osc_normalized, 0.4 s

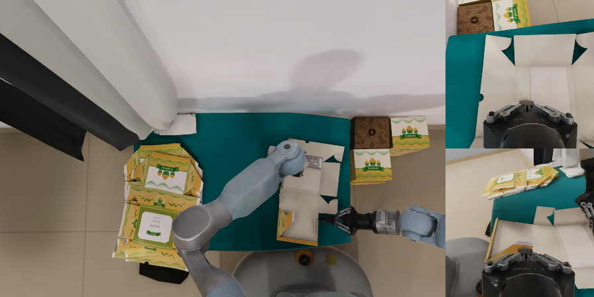R 284 -30 84, 2 80 -60, 98 -15 -16, 0. L 473 10 11, 2 -32 -95, -99 15 -7, 0. Camera 339 294 1400, 14 0 -99, 0 -100 0

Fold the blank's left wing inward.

[-0.007, 0.081, -0.031, 0.000, 0.000, 0.000, 1.00, -0.003, 0.000, 0.000, 0.000, 0.000, 0.000, 1.00]
